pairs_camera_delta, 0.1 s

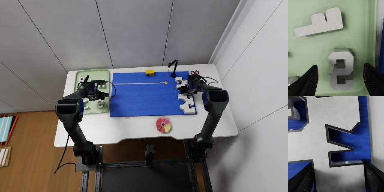R 313 -36 1182, 1 14 99, 100 3 -1, 64. L -310 19 1115, -1 31 95, 100 -6 3, 56. Camera 1057, 0 -47 -88

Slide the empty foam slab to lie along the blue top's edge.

R: position x=+4 y=+0 z=+0 rotation rx=-0.6 ry=+0.4 rz=+0.5 grip=+11 | L: position x=+0 y=+0 z=+0 rotation rx=-0.1 ry=+0.1 rz=-0.1 grip=+1
